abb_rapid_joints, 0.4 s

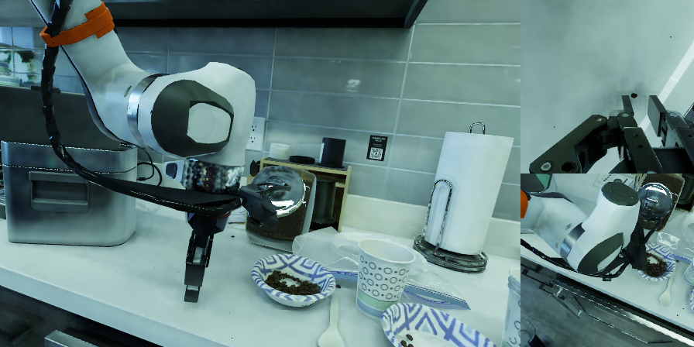R joints -5 19 5 -122 4 137 -132, 558 11 24, -6 8 -99, -78 -62 0, 22. Camera 258 -278 300, 84 51 -18, 54 -84 10
MoveAbsJ [-5.3,18.9,5.1,-121.8,3.9,137.4,-132.1], vmax, fine, tool0;
g_MoveTo 22.3;

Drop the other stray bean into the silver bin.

MoveAbsJ [-5.5,20.6,5.3,-120.9,3.9,138.2,-133.0], vmax, fine, tool0;
g_MoveTo 22.0;
